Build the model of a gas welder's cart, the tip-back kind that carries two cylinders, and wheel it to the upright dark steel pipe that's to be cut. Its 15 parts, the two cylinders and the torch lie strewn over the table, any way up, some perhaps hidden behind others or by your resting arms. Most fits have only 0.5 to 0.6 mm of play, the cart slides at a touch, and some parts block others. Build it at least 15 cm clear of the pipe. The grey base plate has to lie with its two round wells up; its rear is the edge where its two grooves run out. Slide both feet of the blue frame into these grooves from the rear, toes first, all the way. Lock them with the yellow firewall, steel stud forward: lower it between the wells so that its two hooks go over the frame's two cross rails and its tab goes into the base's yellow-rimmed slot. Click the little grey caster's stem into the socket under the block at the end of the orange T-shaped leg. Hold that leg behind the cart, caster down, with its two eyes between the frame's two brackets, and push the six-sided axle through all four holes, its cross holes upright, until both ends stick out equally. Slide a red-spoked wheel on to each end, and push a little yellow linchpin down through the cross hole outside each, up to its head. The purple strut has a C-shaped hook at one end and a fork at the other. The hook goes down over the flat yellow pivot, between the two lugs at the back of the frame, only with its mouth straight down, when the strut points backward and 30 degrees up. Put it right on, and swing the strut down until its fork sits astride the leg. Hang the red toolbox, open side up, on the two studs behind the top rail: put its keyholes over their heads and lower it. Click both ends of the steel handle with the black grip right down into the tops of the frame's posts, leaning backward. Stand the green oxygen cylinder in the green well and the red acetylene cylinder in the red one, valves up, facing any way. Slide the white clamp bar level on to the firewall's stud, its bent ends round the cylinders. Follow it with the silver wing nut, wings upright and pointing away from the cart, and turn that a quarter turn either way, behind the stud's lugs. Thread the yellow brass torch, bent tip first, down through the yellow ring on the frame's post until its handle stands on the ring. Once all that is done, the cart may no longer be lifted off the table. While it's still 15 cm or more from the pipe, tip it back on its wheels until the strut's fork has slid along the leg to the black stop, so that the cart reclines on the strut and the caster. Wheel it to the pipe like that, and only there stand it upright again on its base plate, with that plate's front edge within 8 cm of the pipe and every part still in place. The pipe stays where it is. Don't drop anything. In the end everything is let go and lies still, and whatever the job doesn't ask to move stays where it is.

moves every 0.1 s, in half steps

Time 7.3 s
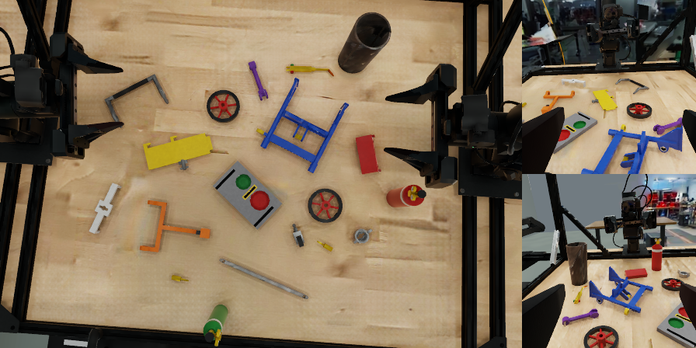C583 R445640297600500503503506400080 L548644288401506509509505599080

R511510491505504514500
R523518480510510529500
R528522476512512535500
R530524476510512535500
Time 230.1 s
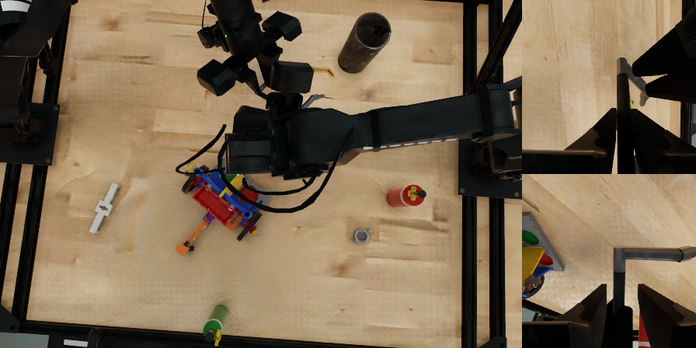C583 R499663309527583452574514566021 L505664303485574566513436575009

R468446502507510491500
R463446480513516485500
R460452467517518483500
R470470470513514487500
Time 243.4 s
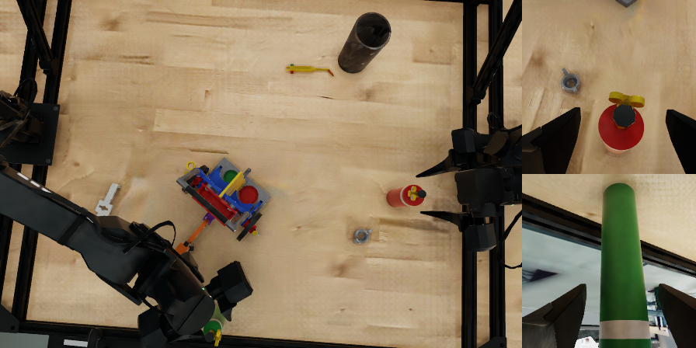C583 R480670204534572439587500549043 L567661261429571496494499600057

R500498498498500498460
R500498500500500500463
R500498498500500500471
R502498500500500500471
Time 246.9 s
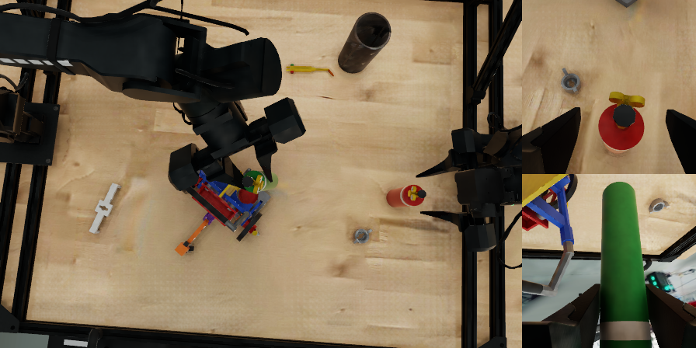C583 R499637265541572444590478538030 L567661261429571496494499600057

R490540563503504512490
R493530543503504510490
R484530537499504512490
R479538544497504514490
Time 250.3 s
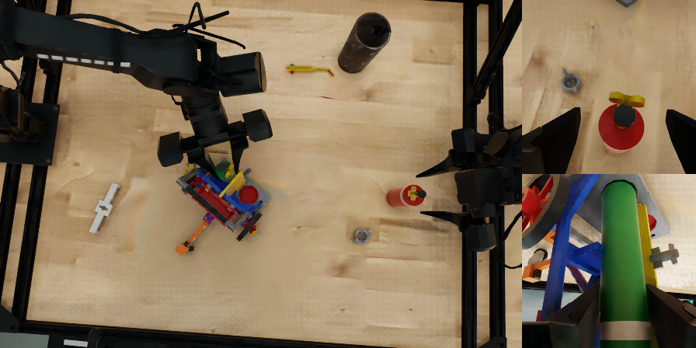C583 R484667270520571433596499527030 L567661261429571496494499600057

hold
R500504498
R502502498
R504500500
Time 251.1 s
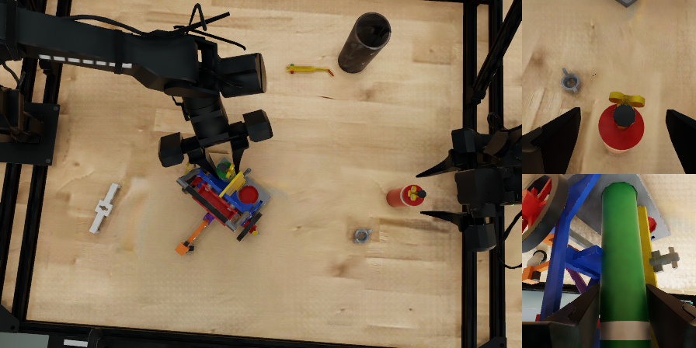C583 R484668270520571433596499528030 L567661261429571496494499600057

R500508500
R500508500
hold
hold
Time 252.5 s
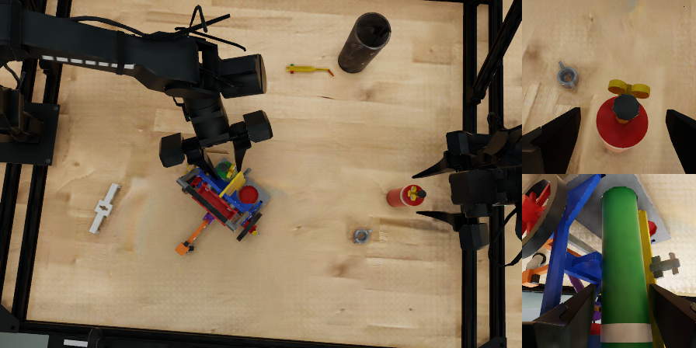C583 R484669270520571433596499528037 L567665261430571496494499600057

L500516500
L498514500
L498512498
L500510500
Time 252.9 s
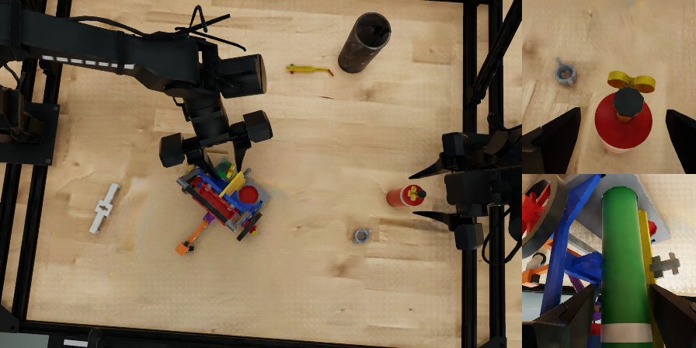C583 R484669270520571433596499528037 L567668261429571496494499600057

L500510500
L500510500
L500510500
L500510500
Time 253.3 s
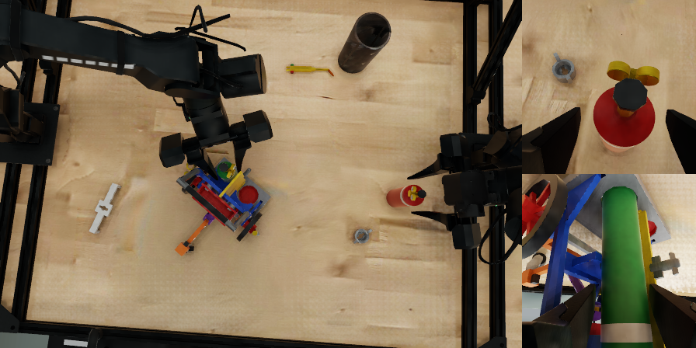C583 R484669270520571433596499528037 L567670261430571496493499600057

L500506500502500500460
L500502500502500500460
L500500500500500500460
L500498500498500500463
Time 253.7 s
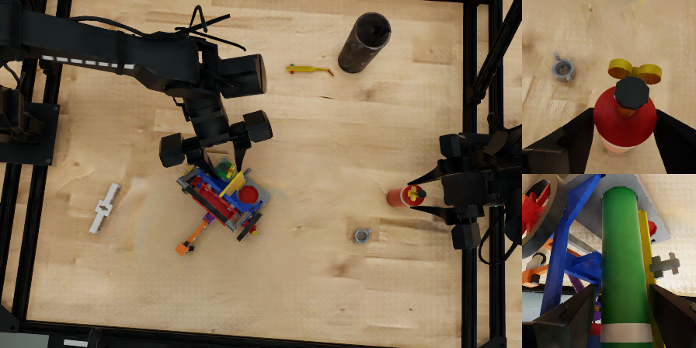C583 R484669270520571433596499528037 L567670261429571496493499600038

L500498500500500500463
L500500500500500500463
hold
hold
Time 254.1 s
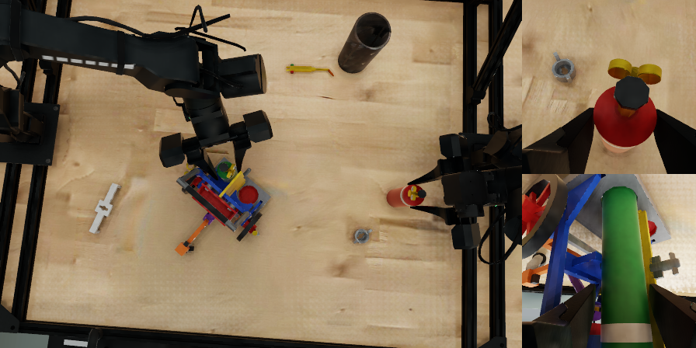C583 R484669270520571433596499528037 L567670261429571496493499600038

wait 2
R495488512 L496482498
R492476527 L492468499
R492470535500502494500 L464472496502502498490
R494474534499506488500 L438482496502504498490
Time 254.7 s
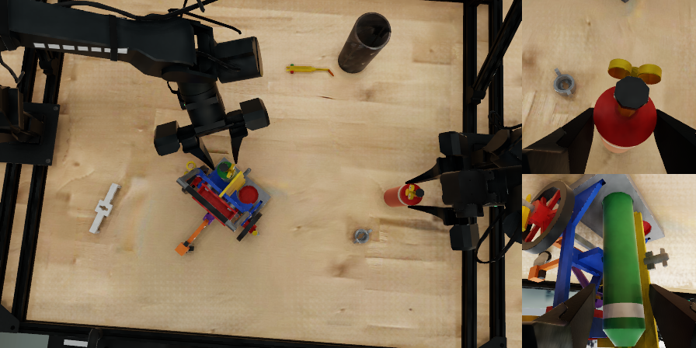C583 R483665275521571432596497527037 L562665261429571497495499600038

R498480526499506488500 L440490496502504498490
R499490520499508486500 L442490500504502498490
R501498518499510482500 L436492504
R503500518499512478500 L426486507504502500490
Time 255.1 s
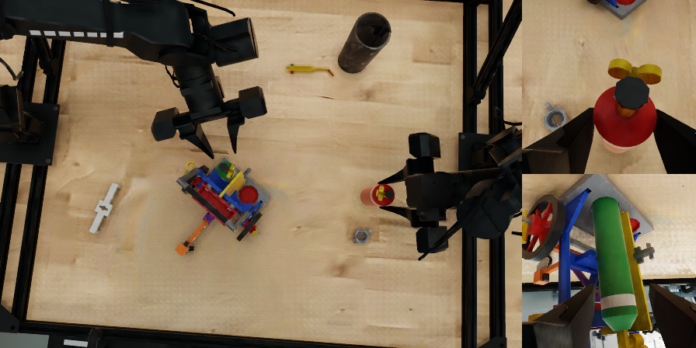C583 R483664279524568431597489522037 L551665261432573500496496600038

R503500510499508486500 L454492503
R503500510499508486500 L454494505502500498490
R501500512499510482500 L440494508
R501502518499512478500 L425490511502500498490
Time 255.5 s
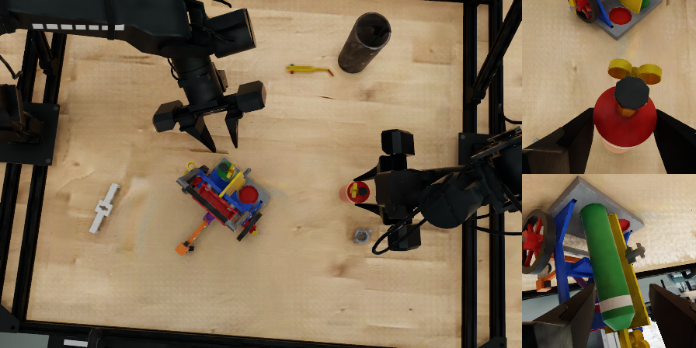C583 R484664282528564428596475515037 L538663262433574501497495600038

R503500512499508486500 L454494507
R501500510499506488500 L454496507502500498490
R501500512499508484500 L440496508500498496490
R501500516499512478500 L427492511
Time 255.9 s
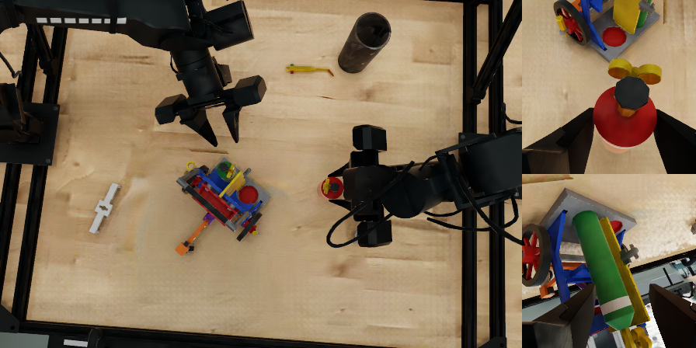C583 R484664284530560426593465510037 L527662264434575502497495600038

R503500510499508486500 L456496505
R501500510497508486500 L456500505498498498490
R501500512497508482500 L440500506
R503498518499510478500 L424496509496498498490
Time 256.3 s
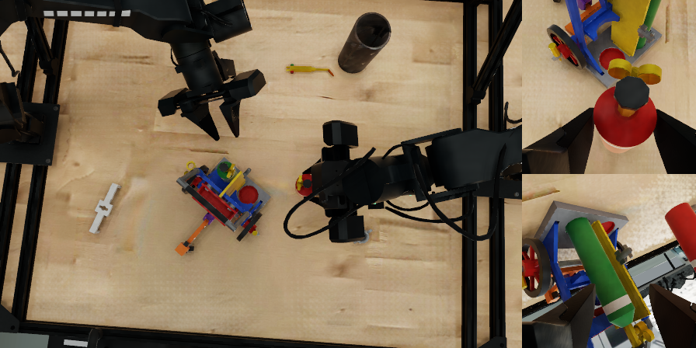C583 R485664287533555423589454505037 L516662265435576500496497600038

R501500510499506488500 L454496505
R501500510499508486500 L454500503496498500490
R501498514499510480500 L440500498496496500490
R503498518499512478500 L430498501494496500490
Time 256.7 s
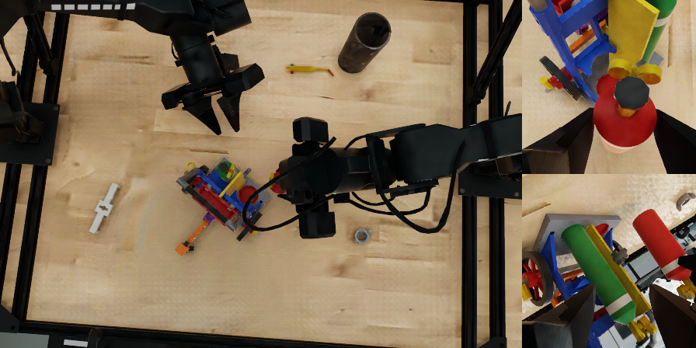C583 R485664289534550421583444500037 L505662265436576497494500600038

R503498510499506486500 L458498501
R501500510499508484500 L468506496
R501500512499510482500 L467512492498498500490
R503498516499510480500 L463510492
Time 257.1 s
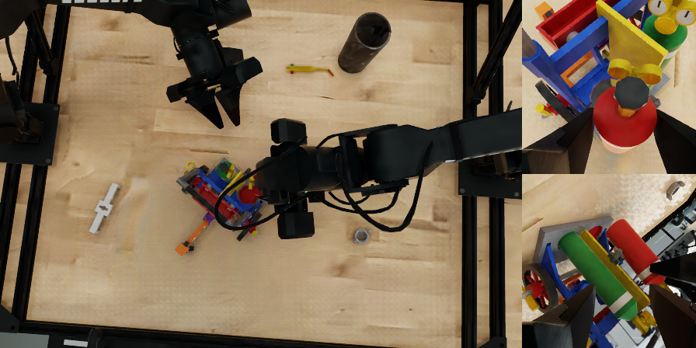C583 R486664292535545418575434496037 L498664265436576495493501600038

R501500510499506488500 L476506496
R501500510499506486500 L483508493
R501500512499508484500 L485510493
R501500512497508484500 L487510493
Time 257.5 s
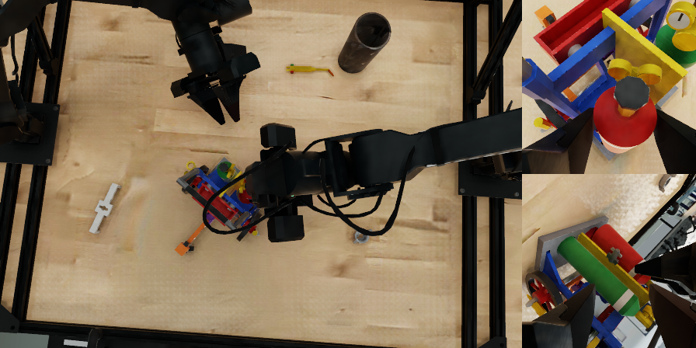C583 R486664294535541416568427493037 L494666263436576494493501600038

R501498508497506486500 L490506497
R500498506499504490500 L492506497
R501500508499506488500 L494504498
R501500510499508484500
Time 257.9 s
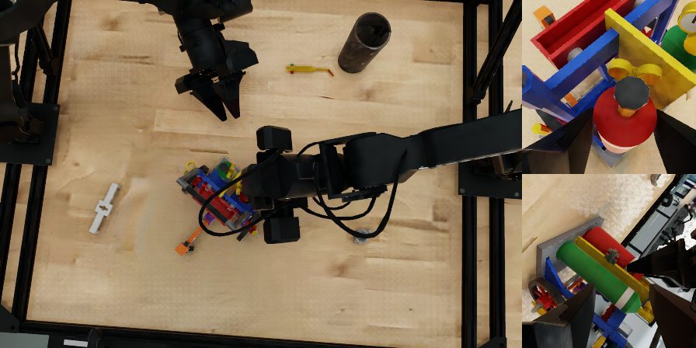C583 R486664295535537414561422492037 L493667263436576494493501600038

R501498510499508482500
R501498510497508484500
R500498504497504490500
hold
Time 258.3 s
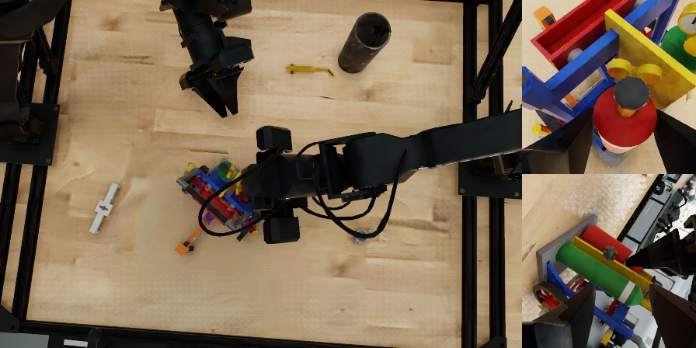C583 R486664297535532412553416490037 L493667263436576494493501600038

hold
hold
hold
hold
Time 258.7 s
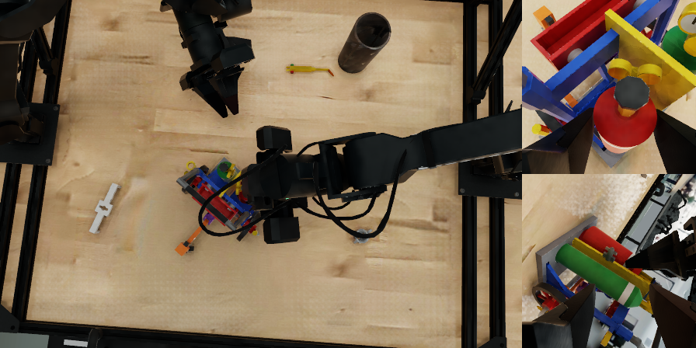C583 R486664297535532412554416491037 L493667263436576494493501600038

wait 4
L500498500501500510490
L498496500503500520490
L500498500505500514490
hold
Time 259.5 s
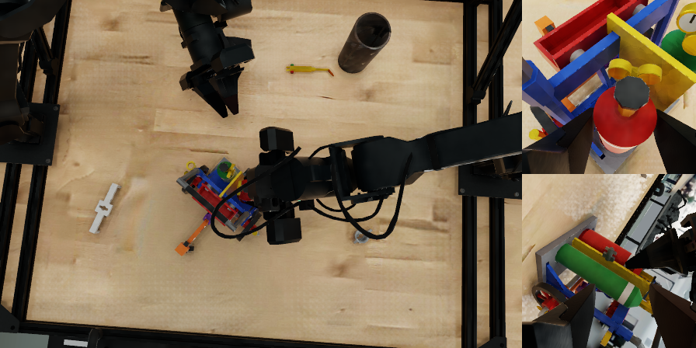C583 R486664297535532412554416491037 L492667263429571496493499600038

hold
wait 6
L498502496
L496506496
L496506496
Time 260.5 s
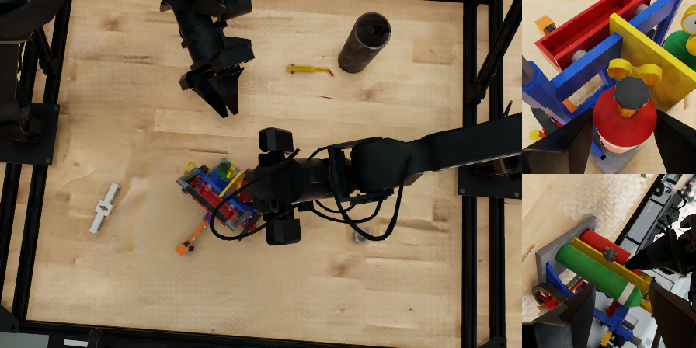C583 R486664297535532412554416491037 L492667262430571496493499600038

L498506498
L498506498
L498508502
L500506502
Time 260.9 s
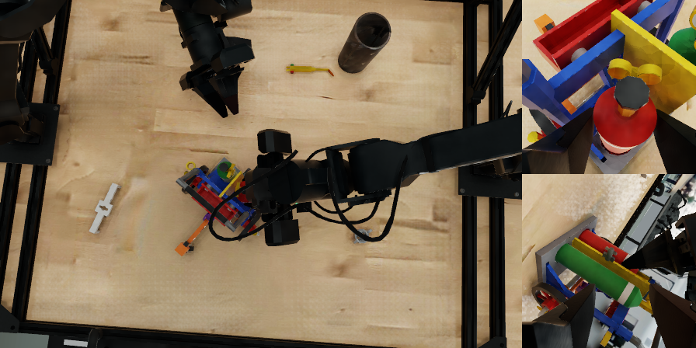C583 R486664297535532412554416491037 L492668262429571496493499600038

L500504500
L500504498
L502504498
L504502500
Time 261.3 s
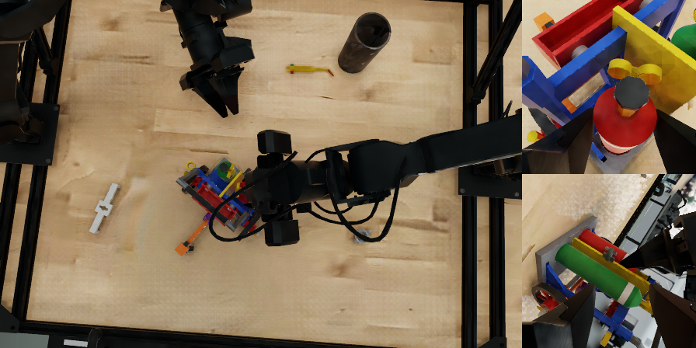C583 R486664297535532412554416491037 L492668262430571496493499600038

L502502502
hold
L500504500
L500508500
L500508500
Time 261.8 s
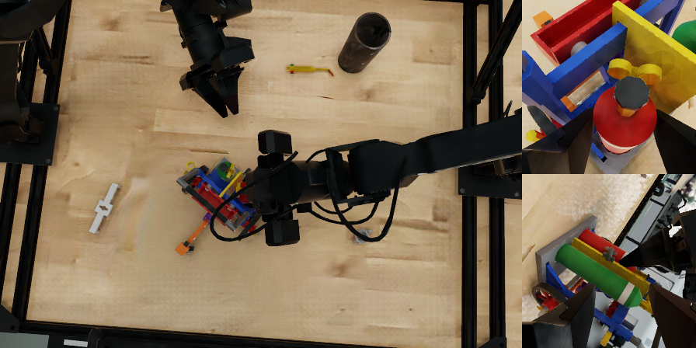C583 R486664297535532412554416491037 L492669262429571496493499600038

L500508500
L500506500
hold
hold
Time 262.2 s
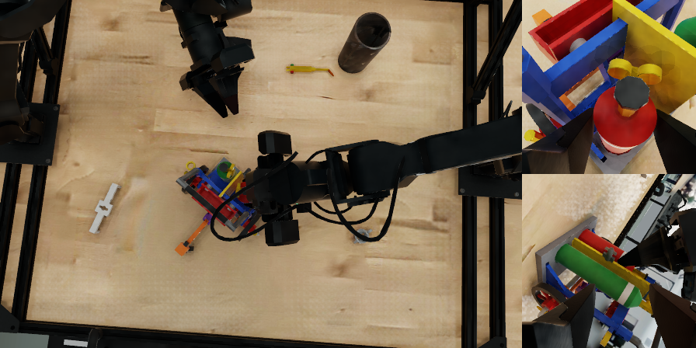C583 R486664297535532412554416491037 L492670262429571496493499600038

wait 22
R481504489508500505495 L500500500500500500514
R460510479515500513495 L500500500500500500507
R446514468519498519500 L500500500500500500506
R439512464521498521500
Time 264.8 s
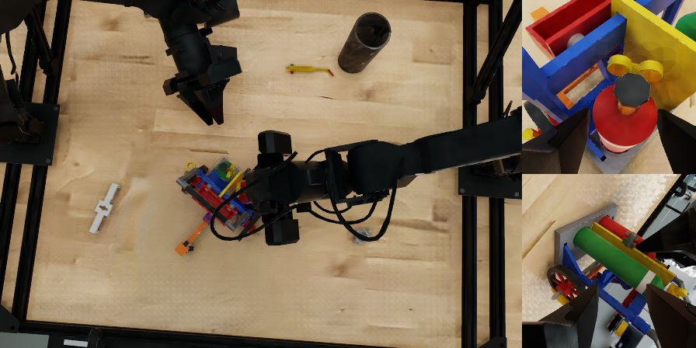C583 R479665293533542415560421484032 L492670262430571496493499600045

R450510469517498517500
R452510471519498515500
R445512464521496517500
R450510467519496517500
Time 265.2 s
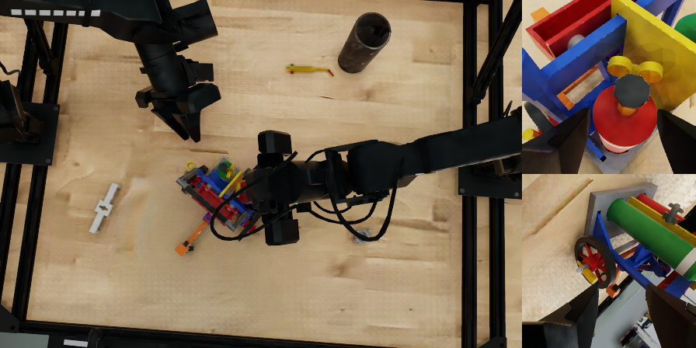C583 R467667285527559424570434474032 L492670262429571496493499600045

R450512467517496517500 L512488501
R446512466521496517500 L522478501
R450512465519496515500 L524478500
R452512465519496517500 L532470494504500502494
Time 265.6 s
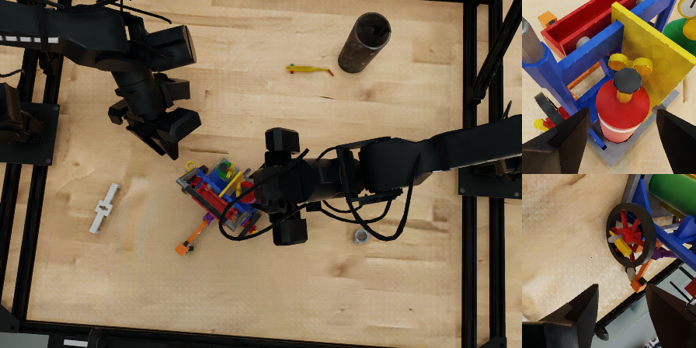C583 R457669278521571433577446467032 L496666262429570496493498600044

R447514461521496517500 L543460485506500504494
R449512463519496515500 L543462481506500504500
R449512463519494515500 L526468466513502509500
R445512460519496517500 L513468451519502515500
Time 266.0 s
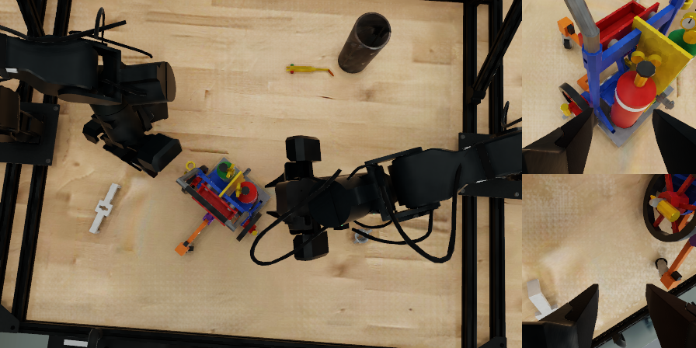C583 R447671270514582444583460462032 L502658257426567501493490599039

R447512461519496517500 L509468449519502517500
R449510461519496517500 L499468450519502517500
R445510460521496517500 L492466442521502517500
R447508461519496515500 L490468443519502517500
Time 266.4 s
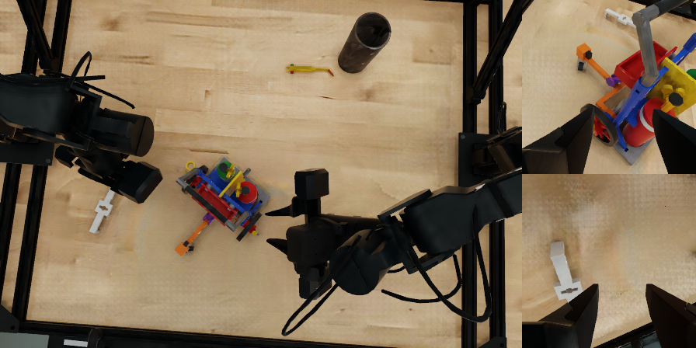C583 R436673262505590457588476459032 L502651245418556511496476597039

R447506463517496517500 L486468445519502517500
R447506461517496517500 L480466441519502515500
R447504461519496517500 L480466437521500515500
R452506465519496515500 L480466437521500515500
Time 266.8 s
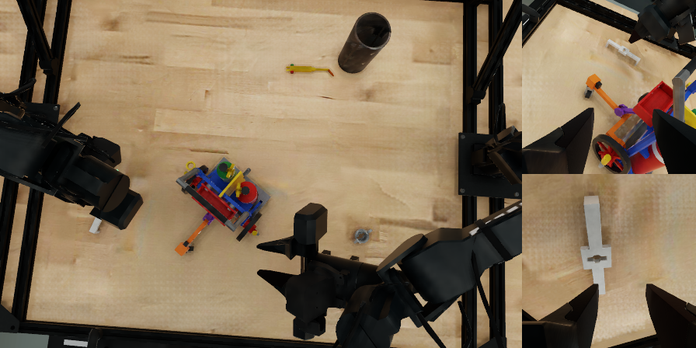C583 R426674256496595468590489458032 L498645235413546517499464593039

R458508469517496513500 L482470439523500514500
R462510472515498511500 L480468441521500515500
R479506483509498507500 L487482463513500509500
R491510493 L492486468510500505500
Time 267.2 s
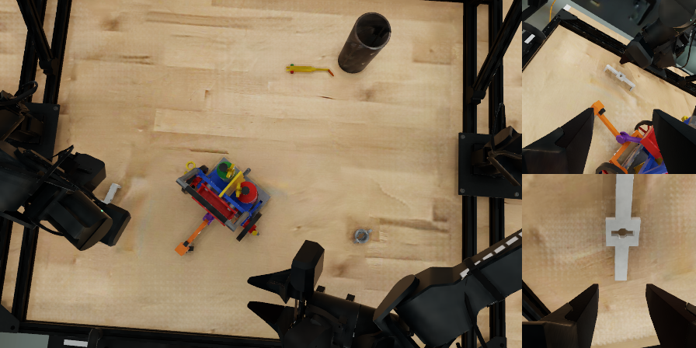C583 R419675251489597477592501460032 L495640223409535522502451587039

R498516496 L492484468511500507500
R498518496 L494482464513500507500
R500514496 L494488472510500505500
R500512498 L495490478508500505500
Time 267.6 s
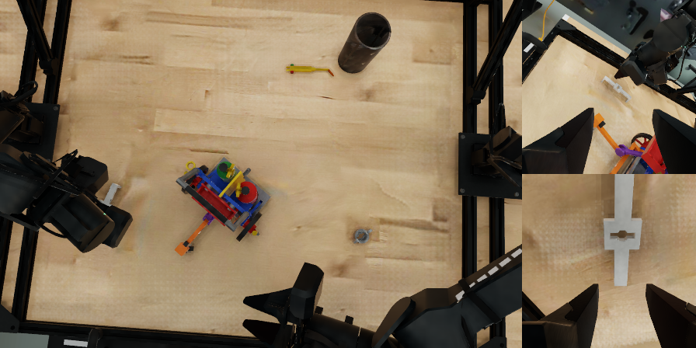C583 R419678250489597477591501460032 L493637217407529524505445583039

R498508500 L495492482506500504500
L495494486504502504500
L497492488502500502500
L499496490504500502500
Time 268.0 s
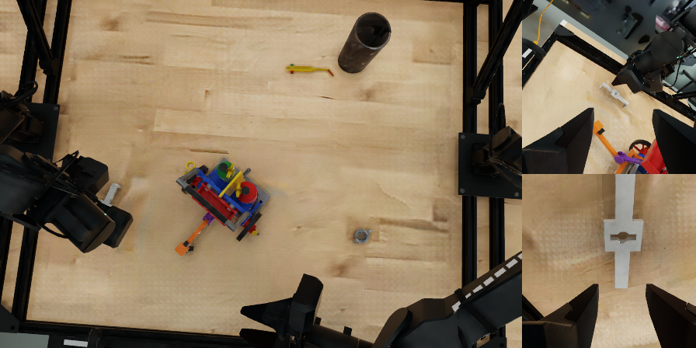C583 R419679250489597477591501460032 L492635215407526525506443582039

L499496490
L497496490504500502500
L497496492
L500498494
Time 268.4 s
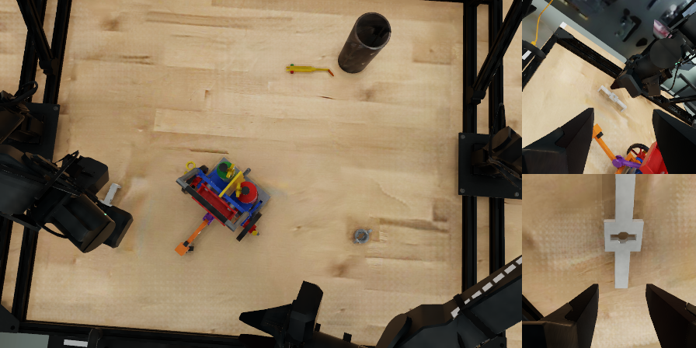C583 R419679250489597477591501460032 L492634213407525526506441580039

hold
hold
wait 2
R498516496
R497528492
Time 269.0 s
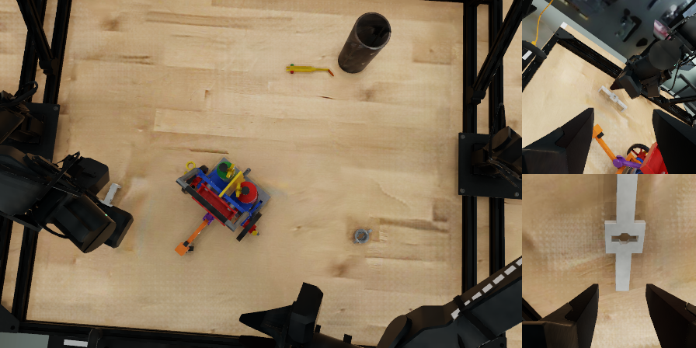C583 R419681249489597477591501460032 L492634213407525526506441580039

R497526492
R498520494
R500518494
R500516494
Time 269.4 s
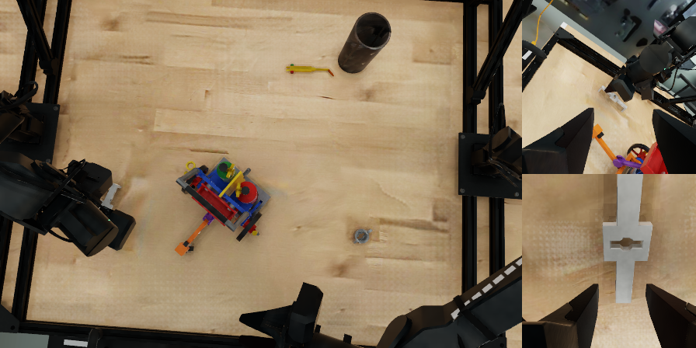C583 R418684248489597477591501460032 L492634213407525526506441580039

R500512496
R500506498
R500506498
R500508496
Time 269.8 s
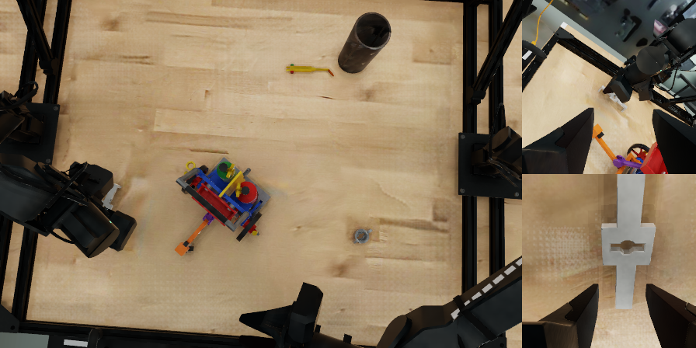C583 R418687248489597477591501460032 L492634213407525526506441580039

R500510496
R500510496
R500508498
R500504500498500498468
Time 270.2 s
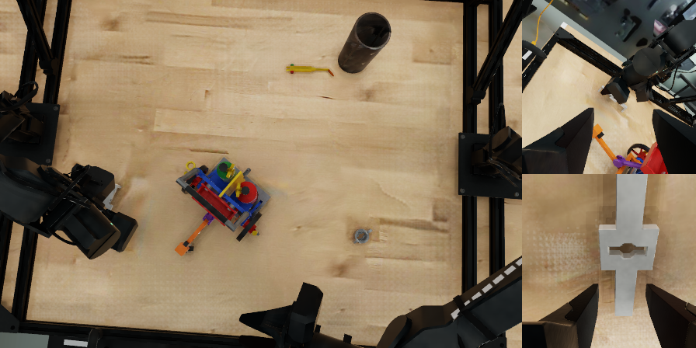C583 R418688247489597477591501460032 L492634213407525526506441580039

R500500500500500500468
R500500500500500500481
R502498498500500500490
R500500498500500500490
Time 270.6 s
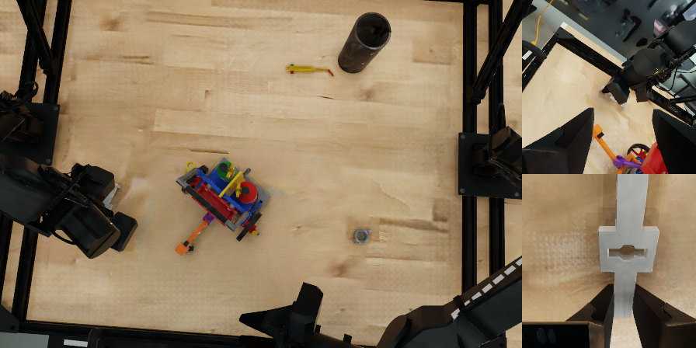C583 R418688247489597477591501460012 L492634213407525526506441580039

R502500500500500500490
R502500500
hold
hold
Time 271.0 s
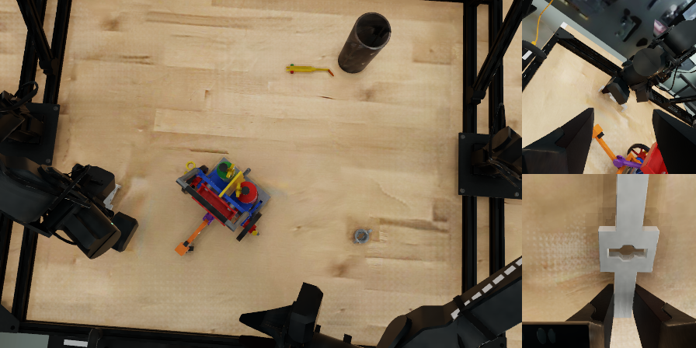C583 R418688247489597477592501460011 L492634213407525526506441580039

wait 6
R502482498498502498490 L482502503
R504462496496504498490 L464508508
R517452485485514493490 L451510513500500502500
R526452476477524490490 L445514514
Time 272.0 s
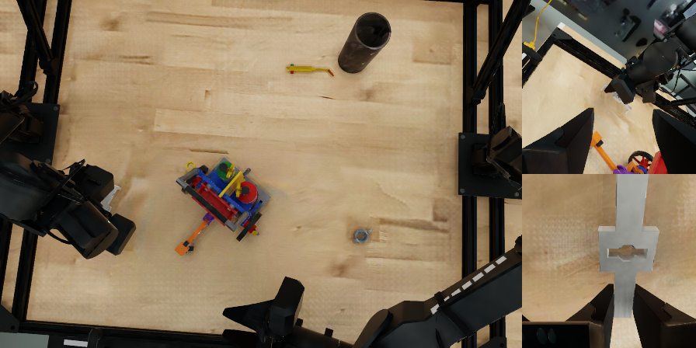C583 R420682245490596472589496455011 L485636214407524526507441580039

R532454470473528488490 L451512511
R534454470473526488490 L459508511
R532454472475526488490 L478504505
R532454472475528486490 L494500500
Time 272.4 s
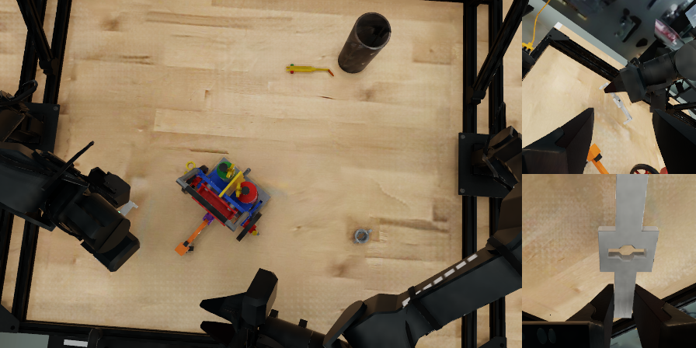C583 R427673239492590456578479442011 L478638216407524526507441580039

R532452472475528486490
R530452472475528488490
R530452472475528488490
R532452472475528488490
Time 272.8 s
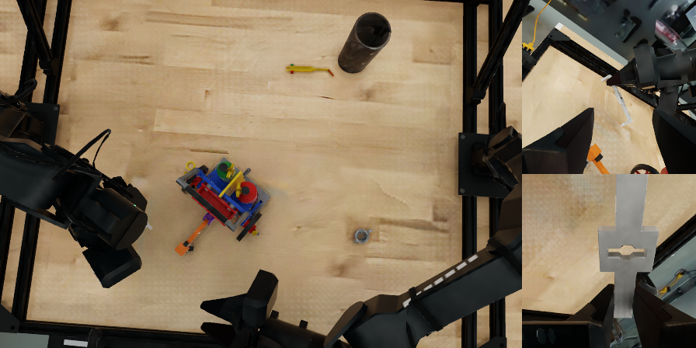C583 R434663233489581443563461433012 L478638216406524526507441580039

R532450472475528488490
R532448470475528488490
R530448470475530490490
R530448470475530490490
